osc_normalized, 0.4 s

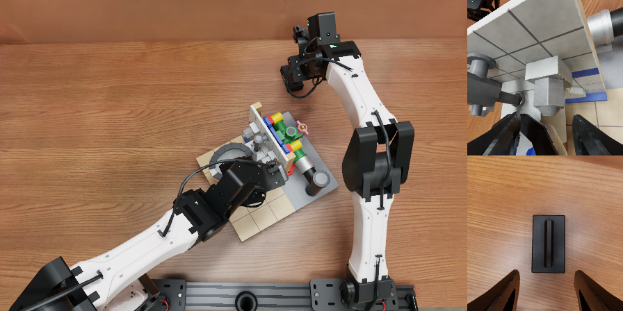R 581 -153 103, 48 12 -87, 25 -97 0, 48. L 276 -19 158, 65 -44 -63, -76 -41 -50, 44. Camera 25 33 888, 36 0 -93, 0 -100 0

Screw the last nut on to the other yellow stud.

[0.000, 0.000, 0.000, 0.000, 0.000, 0.000, -0.02, 0.029, -0.024, -0.041, -0.015, 0.032, 0.006, 0.06]
